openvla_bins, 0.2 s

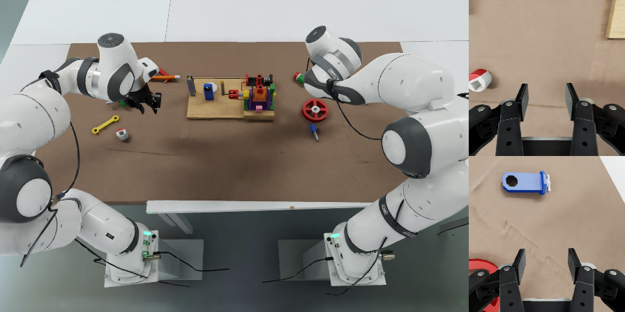R 443 -229 1119, 57 40 72, 61 37 -70, 54. L -320 -171 1087, 3 41 91, 100 0 -3, 45. Camera 1049, -2 -42 -91

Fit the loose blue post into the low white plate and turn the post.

137 123 131 141 134 154 157 128 128 128 128 128 128 129
